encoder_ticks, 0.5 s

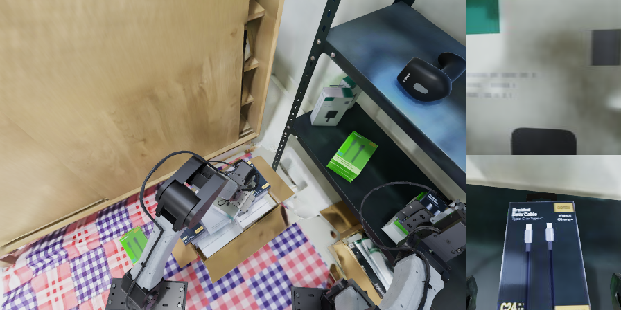R joints -50 57 30 -9 0 0, 202 -495 539, 51 -63 -59, -77 -64 1, 97. L joints -35 134 66 -5 -7 -1, 356 23 270, 31 -7 -95, -53 -84 -11, 98. Camera -8 31 1226, 49 1 -87, 4 -100 2
1475,2692,2393,1940,2049,2043,97,1647,3575,2801,1990,1971,2032,98

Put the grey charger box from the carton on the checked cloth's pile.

1479,2635,2364,1887,2051,2046,98,1648,3587,2796,2006,1966,2033,98
